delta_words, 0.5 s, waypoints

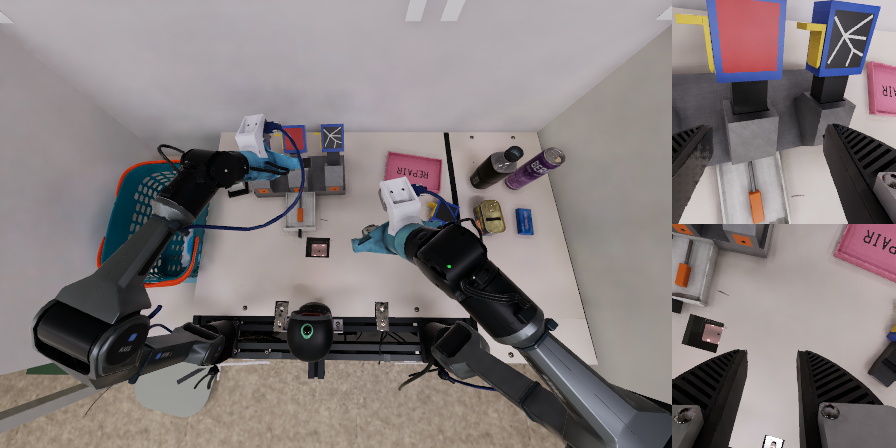R 98 491 133, -15 91 39, 97 5 24, 35. L -122 535 315, 35 79 50, 94 -32 -14, 79. Camera 698, -1 96 28, 100 1 0

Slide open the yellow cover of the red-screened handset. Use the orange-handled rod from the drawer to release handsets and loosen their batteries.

R left 67 down 44 away 25 tipright 1 close 1 L left 5 up 9 away 56 tipaway 7 cw 4 tipright 2 open 2
